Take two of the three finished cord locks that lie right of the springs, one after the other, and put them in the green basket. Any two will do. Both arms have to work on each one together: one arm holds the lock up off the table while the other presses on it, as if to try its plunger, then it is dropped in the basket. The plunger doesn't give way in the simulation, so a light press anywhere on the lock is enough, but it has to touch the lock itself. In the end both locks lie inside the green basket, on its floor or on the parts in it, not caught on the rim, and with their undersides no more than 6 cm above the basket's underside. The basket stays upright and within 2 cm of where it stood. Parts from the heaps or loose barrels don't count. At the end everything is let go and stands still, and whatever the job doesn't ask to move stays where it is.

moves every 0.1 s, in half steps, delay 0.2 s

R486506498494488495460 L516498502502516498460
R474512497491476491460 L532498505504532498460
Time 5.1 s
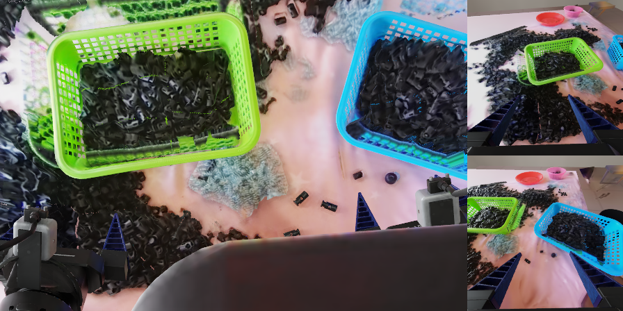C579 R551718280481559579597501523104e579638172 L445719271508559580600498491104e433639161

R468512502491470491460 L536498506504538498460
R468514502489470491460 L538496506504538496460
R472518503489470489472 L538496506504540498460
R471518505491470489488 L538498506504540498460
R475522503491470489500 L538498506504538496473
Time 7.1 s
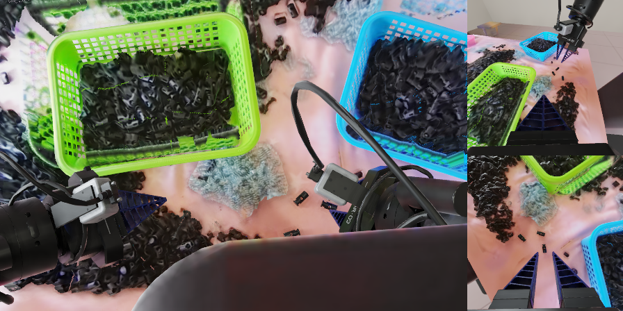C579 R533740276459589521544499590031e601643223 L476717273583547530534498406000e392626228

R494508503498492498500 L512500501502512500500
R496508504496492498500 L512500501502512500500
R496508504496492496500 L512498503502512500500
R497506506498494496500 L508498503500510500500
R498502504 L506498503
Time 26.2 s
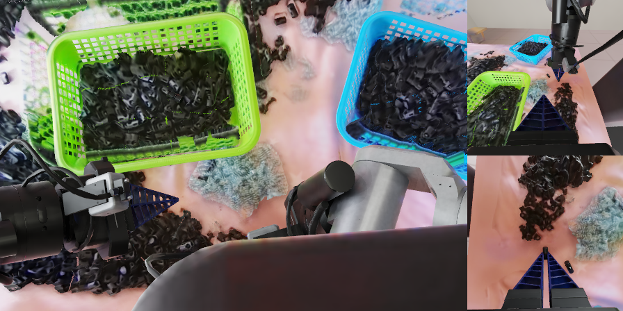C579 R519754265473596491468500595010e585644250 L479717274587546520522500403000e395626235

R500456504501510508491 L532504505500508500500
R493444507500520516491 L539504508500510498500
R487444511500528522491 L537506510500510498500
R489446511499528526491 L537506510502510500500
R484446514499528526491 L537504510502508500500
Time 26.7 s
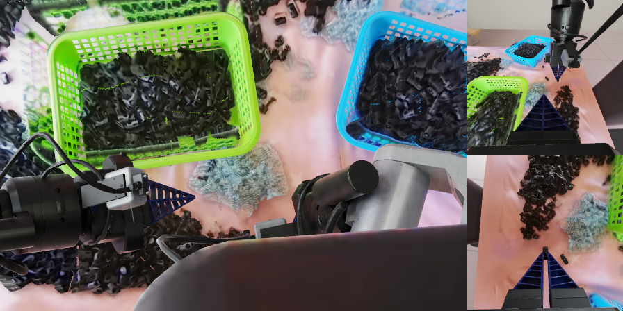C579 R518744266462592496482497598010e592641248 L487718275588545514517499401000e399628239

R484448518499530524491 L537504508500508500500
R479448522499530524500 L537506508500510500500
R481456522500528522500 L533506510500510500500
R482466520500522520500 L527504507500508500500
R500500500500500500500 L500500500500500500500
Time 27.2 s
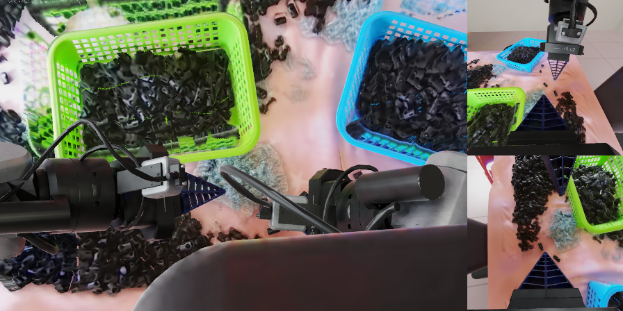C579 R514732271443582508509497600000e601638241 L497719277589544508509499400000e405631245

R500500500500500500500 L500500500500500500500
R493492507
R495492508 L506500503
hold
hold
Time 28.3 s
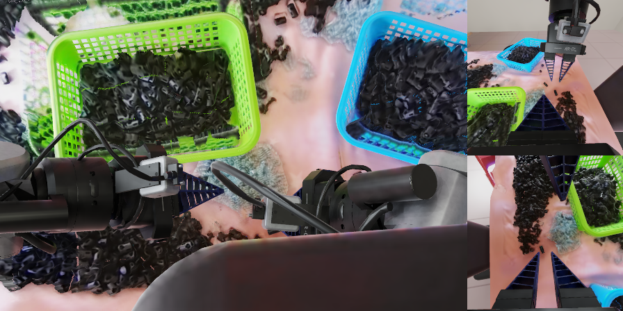C579 R512735268449586501499498600029e598639243 L492719276589544510512500401000e403630244

R493512505503484488500 L476496495500494500500
R500518504502482484500 L474494495500492500500
R494514501502480486500 L468498495500492502500
R499508508503490492500 L484498496
R497506506503492494500 L486498498
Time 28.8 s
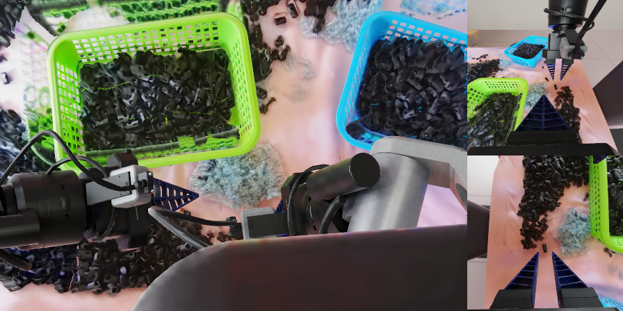C579 R512739267462592494481499598029e591641250 L485718275588545516518500402000e398628238

R499508506501490492500 L484496498500496500500
R497506508501490492500 L482498500
R499506508503492492500 L486498498
R497504506503492494500 L488498499500496500500
R497504506503492494500 L486500498
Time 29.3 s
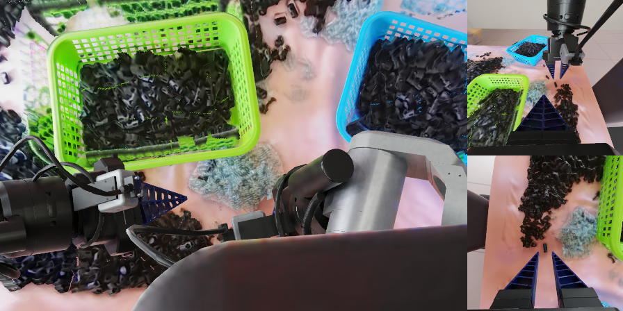C579 R512742267468594492475500597029e586642253 L482717274588545517519500402000e396627236

R499504508503492494500 L488498497
R499504508500494496500 L490498501
R499502510 L494498501
R499498510 L496500502
R497496508 L496500502
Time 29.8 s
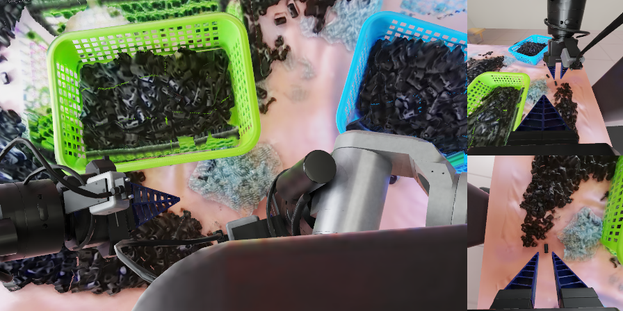C579 R511743266472595490470501596029e583643254 L480717274587545518521500402000e395626235

R497496508
R497496508
R498498504
hold
hold
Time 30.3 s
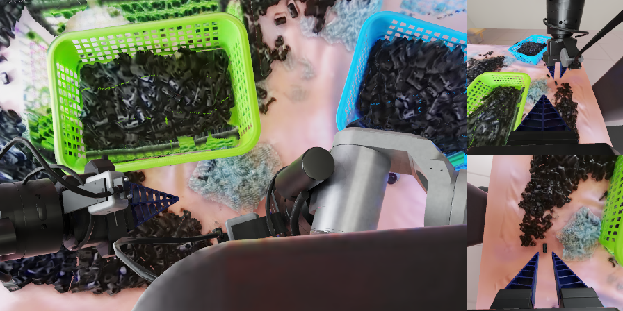C579 R511743267472595491470501595029e583643254 L479717274587545519521500402000e395626235

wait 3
R504518500
R504532500
R508534497
R507530493
R507526489
R507522489
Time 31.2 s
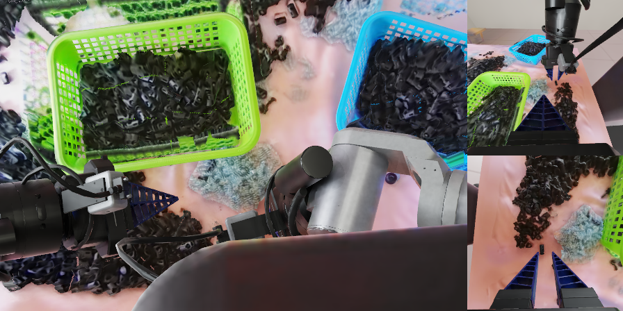C579 R512748269472596492469499595029e581644254 L479717274587545519521500402000e395626235

R507520489
R505516490
R505516490
R505516490
R505516489
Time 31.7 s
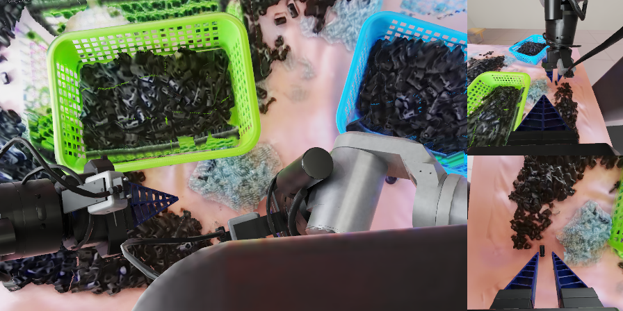C579 R512752269472596492469499595029e579645253 L479717274587545519521500402000e395626235

R503512488
R503508488
R503504490
R503504490
R503504490
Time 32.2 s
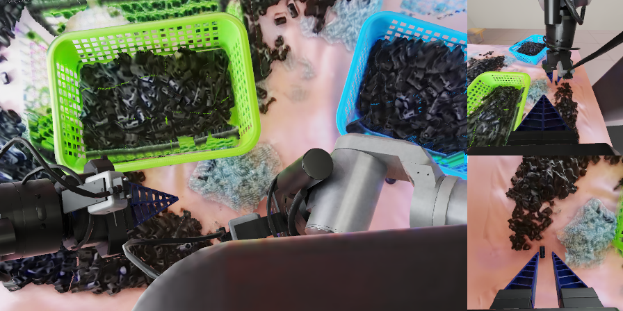C579 R512753268472596491470500595029e579645253 L479717274587545519521500402000e395626235

R503504494
R502502496
hold
hold
hold
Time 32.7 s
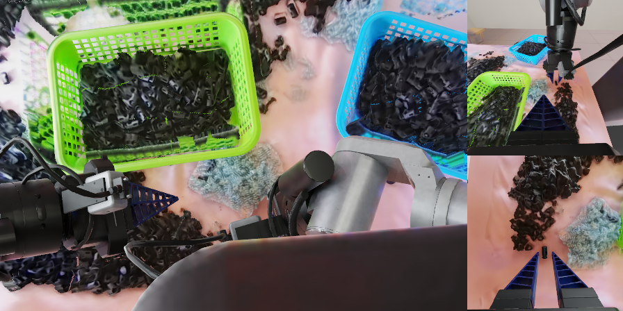C579 R513754267472595491470500595029e579646252 L479717274587545519521500402000e395626235

hold
R500500500502500498471
R500500500502500498471
R498500498500498500484
R498500500500498500491
R500500502500500500491
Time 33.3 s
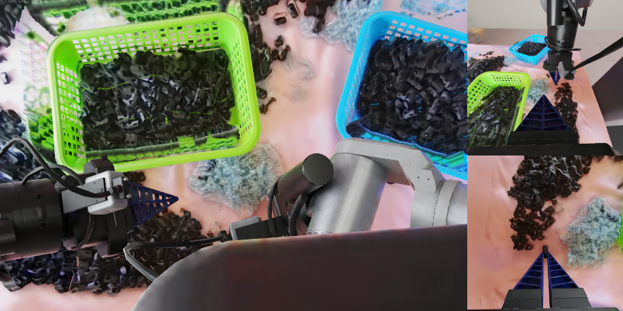C579 R513754267472596491469500595010e580645252 L479717274587545519521500402000e395626235

R500500502500500500491
R500478504500506504491 L516502504500502500500
R500458504499510508491 L531504507500506500500
R497448506500518516491 L544504507500510500500
R494448503499526524491 L542506507500510500500
R495450506499528526491 L540506506500510498500
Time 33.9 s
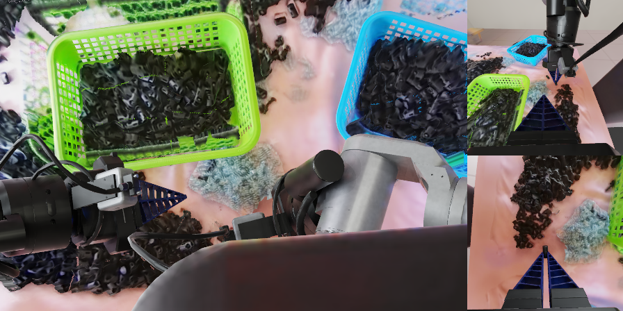C579 R512747268466594493477499597010e585643251 L484717275588545516518500402000e397628238

R495450508499528524491 L539506508500510498500
R493450511499530524491 L539506508500508500500
R492450515501530524491 L542506507502508500500
R494456515500526522491 L538506506502510500500
R494464513500522518491 L532504505500508500500
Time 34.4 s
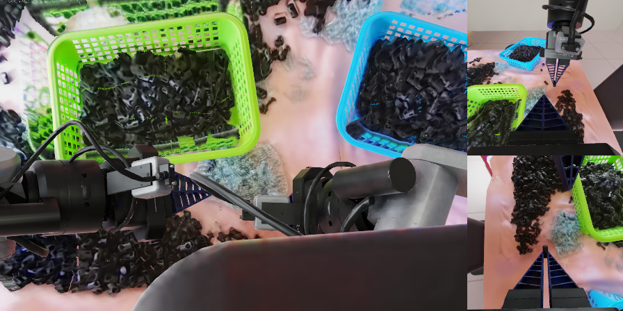C579 R511734271446584506505496600010e597640243 L494719277589544509511500401000e404630244

R496470514500518514491 L526504505
R499484506499508508491 L516502500500504500500
R499488508499508508491 L514502502
R499486512501510508491 L514502504500504500500
R501486508501510506491 L516502500
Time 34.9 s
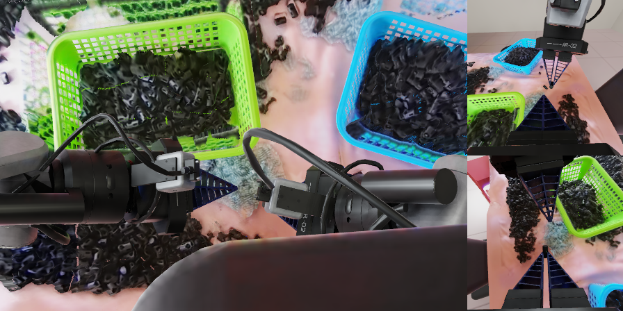C579 R509728274437577513518498598010e602639237 L499720278589544506507500400000e409632248

R499488506499506506491 L512502501
R497490506499506506491 L512502499500504500500
R501492508502506504491 L510502501
R499490506502506504491 L510500501
R497490506499506506491 L510500499
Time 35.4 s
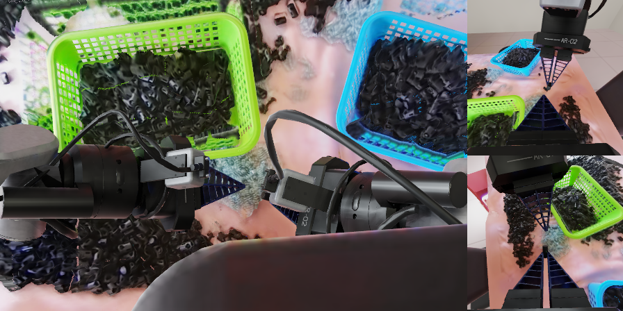C579 R509725276435573518525499597010e604638235 L502720279590544504504500400000e411633249

R500494504 L508500499
L506500499
R504500500 L504500498
L504500498
hold
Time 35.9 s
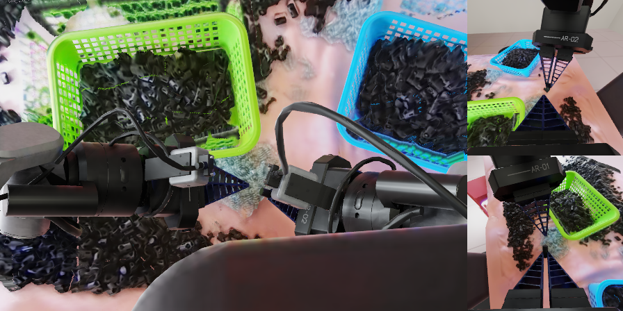C579 R509724277433572519528500596010e604638234 L503720279590544504504500400000e412633250

hold
hold
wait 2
L508504497
L515506496500502500500
L515506494
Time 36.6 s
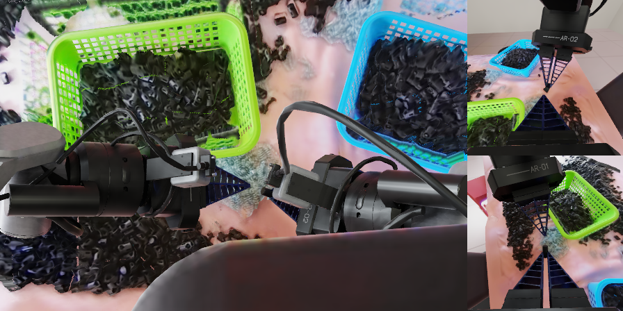C579 R509724277433572519528500596010e604638234 L504720279590544503504500400000e412633250

L511506495
L508506497
L506504497
L506504499
L508504497
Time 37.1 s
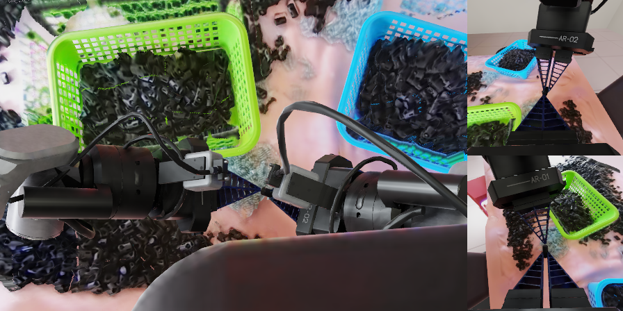C579 R509724277433572519528500596010e604638234 L507721278590544503503500400000e414634250

L511506495
L506504497
R494496501 L504500496
R494496501 L502500496
R494496501
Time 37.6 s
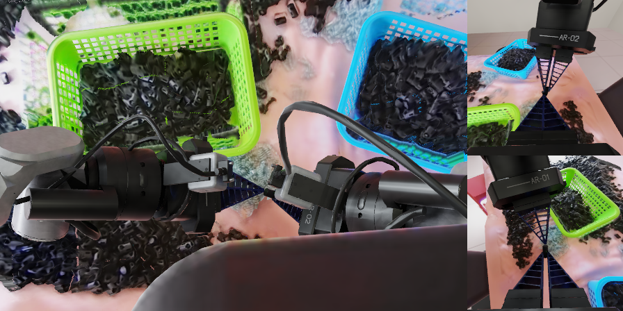C579 R510725277434573519528500596010e603639235 L508722278589545503503500400000e413634249

R494496501
R494496501
R494496501
R494496501
R494496501
R494496501
R494496501
R496496502
R496496502
R485492527500504500491 L474490501500496500540
R474488551500506498491 L447480504500490500540
R479486566503506494491 L443478502498488500530
R485496565499506492491 L440482497500488500510
R477498564499508494491 L434484493500488500500
R479498562501508494491 L439490489498488500500
R480504558501506492491 L439492485500488500500
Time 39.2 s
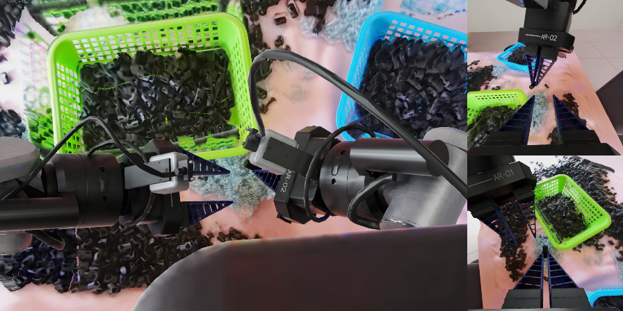C579 R501721289435573522533501594010e596642241 L493718278588545511512500401039e403630243

R475506564499508492491 L436494479500486500500
R476506558499508494491 L440498479498488500500
R476514558501506494491 L469498489498494500500
R471524559499508492491 L490498499
R474520551499508494491
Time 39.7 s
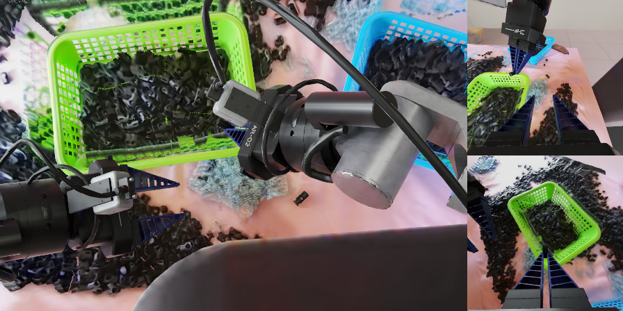C579 R492722302439575525539501592010e584645249 L480717274587546519521499402039e395627235

R479532546499508494491
R481544544499508492491
R482542540499506494491
R497526526501504494491
R508528517501504494491
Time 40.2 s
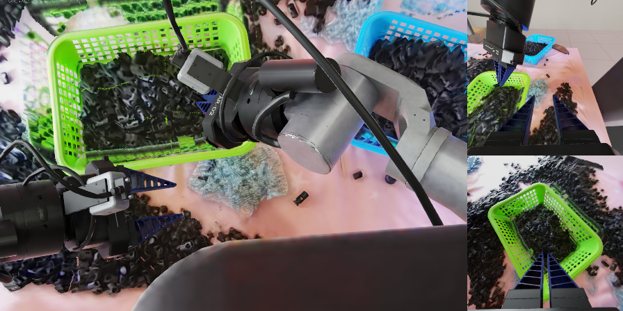C579 R482729313442576528544501590010e570647255 L480717274587546519522499402039e394626234

R507534511499504494491
R509534509499504494491
R509526509
R509522509
R509520509500502496491
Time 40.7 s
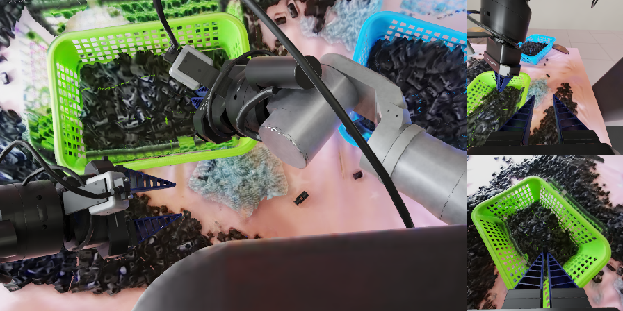C579 R481735315444578529547501588010e563647256 L479717274587546519522499402039e394626234

R509516509
R509514507
R509514507498502496491
R509514507
R509512507e494490513
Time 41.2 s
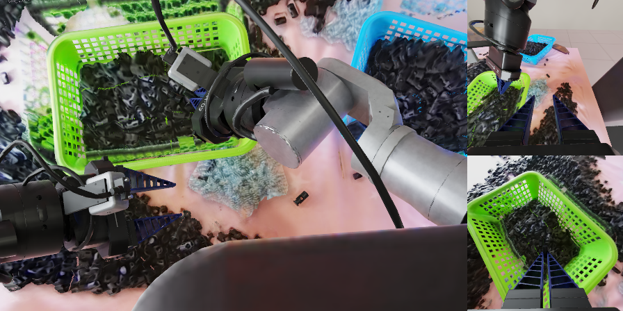C579 R481738315445578530548501588010e560647256 L479717274587546519522499402039e394626234

R511508507e498490514
R515506508
R515506506
R513504506
R513504506
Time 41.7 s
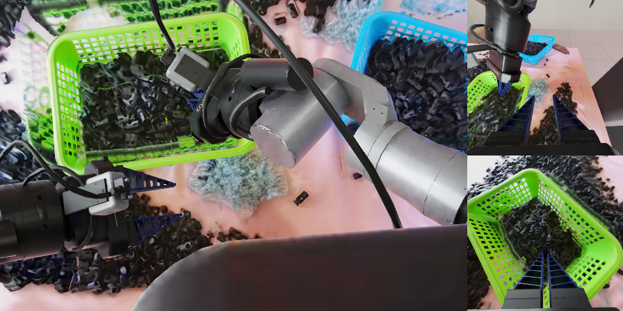C579 R480739315445578530548501588010e558646257 L479717274587546519522499402039e394626234

R510504505
R506502503
hold
hold
hold
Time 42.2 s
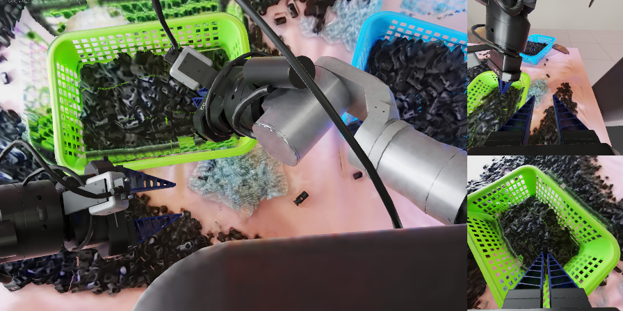C579 R482740316446579530548500587010e559646258 L479717274587546519522499402039e394626234

hold
R500498500500500500540
R500496500500500500540
R506454497500500500536
R513412493500500500517
R529404477500500502505
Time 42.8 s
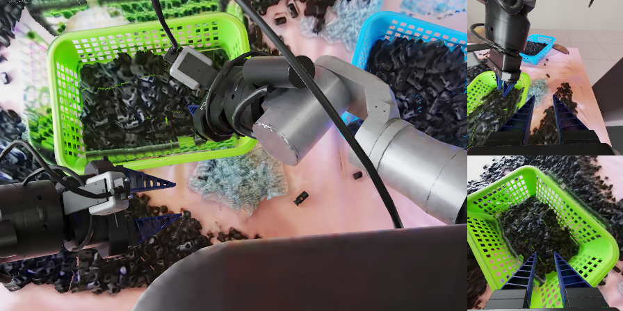C579 R483736316447579530549500587050e563645257 L479717274587546519522499402039e394626234

R542414462
R544448465
R527472475
R524488479
R522492482
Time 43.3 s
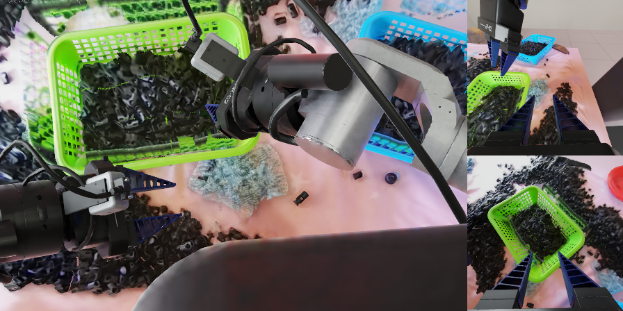C579 R491718311446579530548499588055e579643256 L479717274587546519522499402039e394626234

R518496484
R515498488
R513498489
R511500489
R511500489
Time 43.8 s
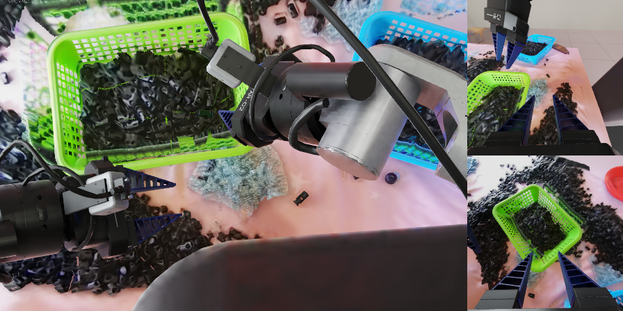C579 R495715309446579530548499588055e584642254 L479717274587546519522499402039e394626234

R513500489
R511500489
R507502491
R505504492
R503506492
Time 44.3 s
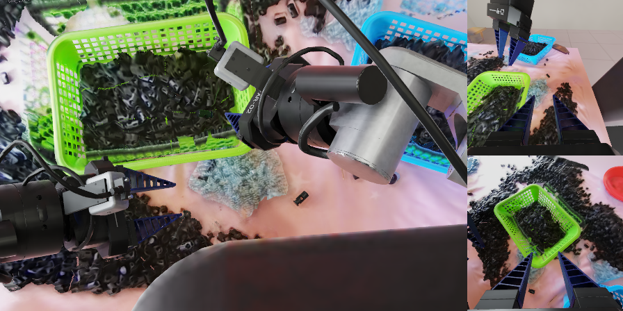C579 R497714308446579530548499588055e586641254 L479717274587546519522499402039e394626234

R505506492
R503506494
R503506494
R502504496
hold
hold
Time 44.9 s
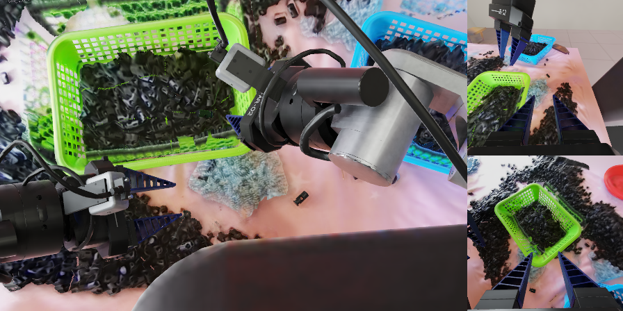C579 R497715308446579530548500588055e587641253 L479717274587546519522499402039e394626234

hold
hold
hold
hold
hold
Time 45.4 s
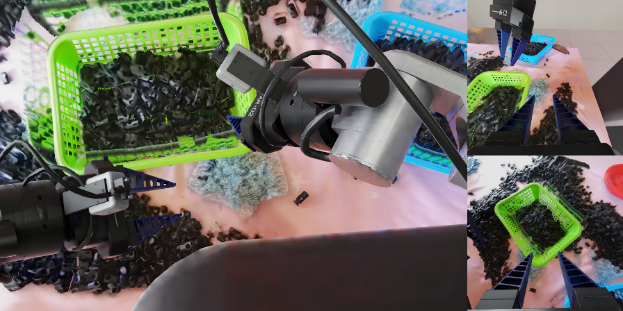C579 R498715308446579530549500587055e587641253 L479717274587546519522499402039e394626234

hold
hold
hold
hold
hold
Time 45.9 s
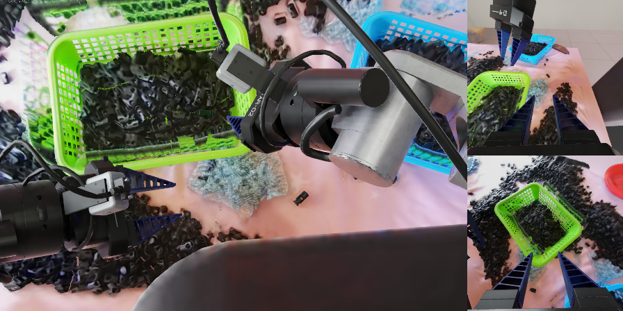C579 R498715308446579530549500587055e587641253 L479717274587546519522499402039e394626234

hold
hold
hold
hold
hold
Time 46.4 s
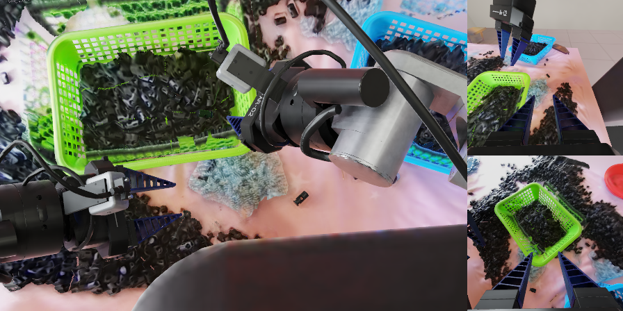C579 R498715308446579530549500587055e587641253 L479717274587546519522499402039e394626234

done
